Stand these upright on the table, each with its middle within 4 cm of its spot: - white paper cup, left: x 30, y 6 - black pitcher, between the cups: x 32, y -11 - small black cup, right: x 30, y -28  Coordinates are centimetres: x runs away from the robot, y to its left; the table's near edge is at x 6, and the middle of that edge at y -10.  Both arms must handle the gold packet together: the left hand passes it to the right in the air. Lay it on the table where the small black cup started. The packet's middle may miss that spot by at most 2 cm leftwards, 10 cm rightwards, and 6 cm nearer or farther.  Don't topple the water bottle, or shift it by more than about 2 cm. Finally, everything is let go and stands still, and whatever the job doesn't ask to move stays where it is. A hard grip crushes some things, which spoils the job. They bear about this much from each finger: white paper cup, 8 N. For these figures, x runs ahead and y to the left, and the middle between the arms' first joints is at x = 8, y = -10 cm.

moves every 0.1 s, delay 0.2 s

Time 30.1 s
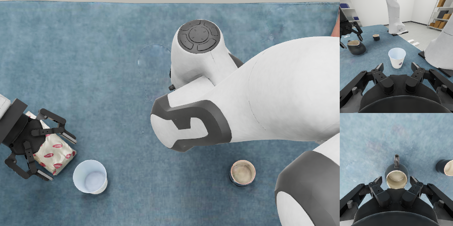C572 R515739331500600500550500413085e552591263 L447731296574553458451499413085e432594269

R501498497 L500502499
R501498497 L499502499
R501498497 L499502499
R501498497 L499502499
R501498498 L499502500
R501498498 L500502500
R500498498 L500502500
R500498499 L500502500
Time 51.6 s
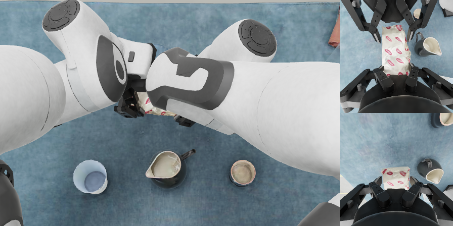C572 R509729331466594504488500401085e554588253 L489728332534594494484499401062e447589254

R500500500500500500460
R500500501500500500460 L501500498
R501500501500500500460 L502500498
R501500501500500500460 L502500498
R501500501500500500460 L502500498
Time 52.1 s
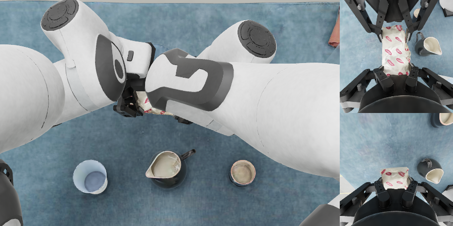C572 R509728331466594505488500401065e554588253 L489728332534594494484500401062e447589254

L502500498
L502500498
L502500498
L502500498
L502500498
L502500498
L502500499
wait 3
R500500502
R500500502
R499500502
R499500502
R499500502
R499500502
R499500503
R499500503 L500500499500499501524
R499500503 L500500500500499501524
R499500503 L500500500500499501524
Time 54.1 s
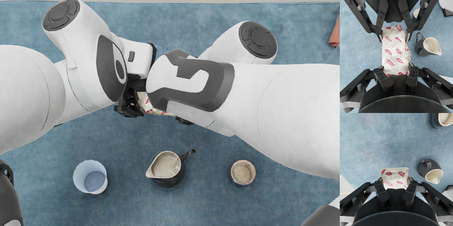C572 R509729330466594505487500401065e554588252 L489728332534594494484500401064e447589254

R499500503 L499500500500499500519
R498500502 L495500502501500500505
R498500502 L493500503
R498500502 L492500503
R498500502 L492500503
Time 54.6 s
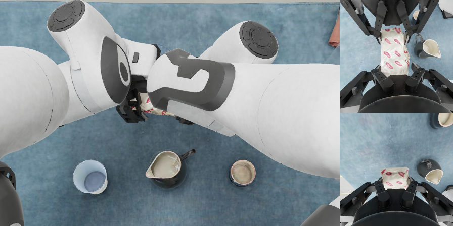C572 R509728331466594505487500401065e555588252 L491728331534594493484499401085e447589254

R498500501 L493500503
L494500502
L496500501
L498500500
L496491500
L494482501
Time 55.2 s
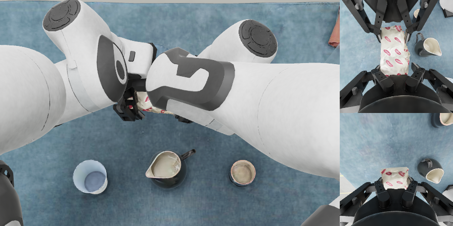C572 R509728331466594505487501401065e554588252 L489728332534594494484500401085e446588253

L486469501
L481459500
L483463499
R508503500499501500490 L476467497
R515503501499503500490 L469474496
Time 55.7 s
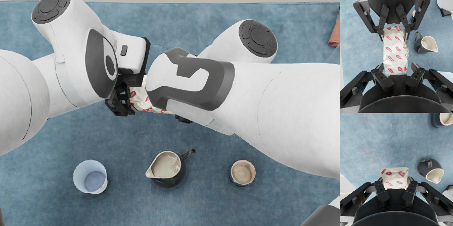C572 R509728331466594505487501401065e555588253 L484718334534594496483502402085e443587247

R520504501499504500490 L465479495497498501500
R532505501500506501490 L461480496497498501500
R542506499500507501490 L461480497
R548507498500507500490 L462481497
R552507497500508500490 L468484497
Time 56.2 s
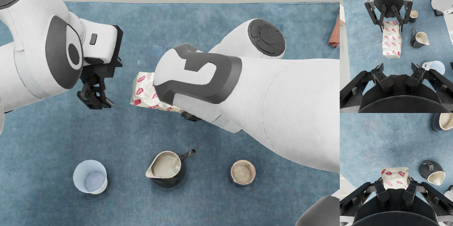C572 R517730333466594506481500402065e556588254 L470711333534594495485501401085e438586239

R552506497500508500490 L475486497
R551505496501509500490 L480489497
R537502495501506501490 L487492497
R536502495501506501490 L493495498
R538502495501507500490 L497496498
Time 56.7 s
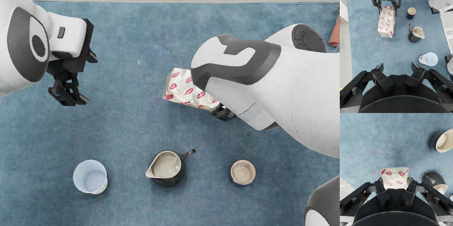C572 R534733334467594509472499404065e559588255 L461707333534594496485501401085e436586235

R544504495501508500490 L499497498
R535503495501506500490 L500497498
R537504495501506500490 L500497498
R538504496501507500490 L500497499
R544506496500508501490 L500497500
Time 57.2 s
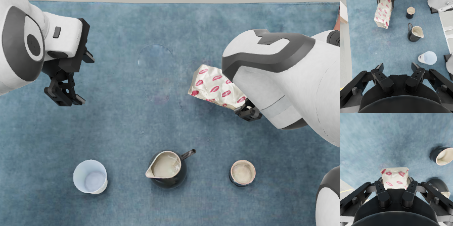C572 R548734335469594512464500407065e561588256 L461707332534594495485500401085e435586234

R535505495500506501490 L500497502
R536507495500506501490 L500498502
R536507497500507501490 L500499502
R541508498500508501490
R532506499500506501490
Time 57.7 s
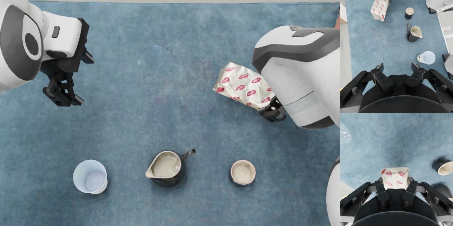C572 R562736335470594515455500411065e564589257 L460706332534594494484500401085e435586233

R528512501500505501490
R522517503500504502490
R519521503500504502490
R519522503500503501490
R516519503
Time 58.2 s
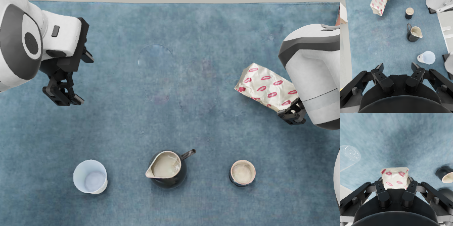C572 R573740334471594518449500414065e566590261 L460706332534594494484500401085e435586233

R511516503
R507513503
R503511503
R502511503
R502510503
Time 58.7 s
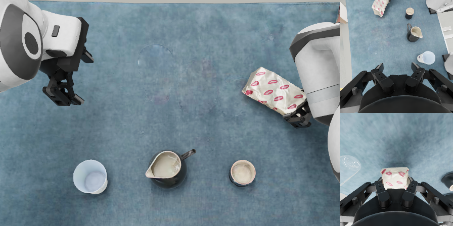C572 R578746334471594517447500415065e567593269 L460706332534594494485500401085e435586233

R501510503501501500490
R501509502
R501506502
R501504502
R502501502
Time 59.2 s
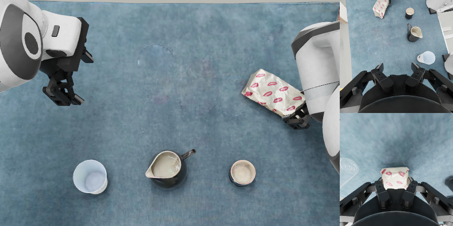C572 R578750334471594517447499415065e567595273 L460706332534594494485500401085e435586233

R501500502
R501499502
R501500502
R501500502
hold
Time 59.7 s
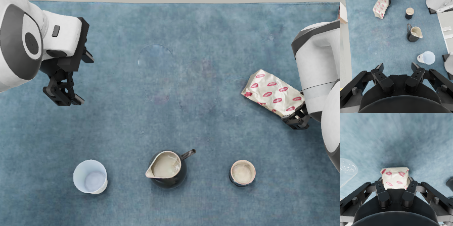C572 R578750335471594518447500415065e567595274 L460706332534594494484500401085e435586233

R501500500500500500521
R501500500500500500521
R500500500500500500521
R500500500500500500513
hold
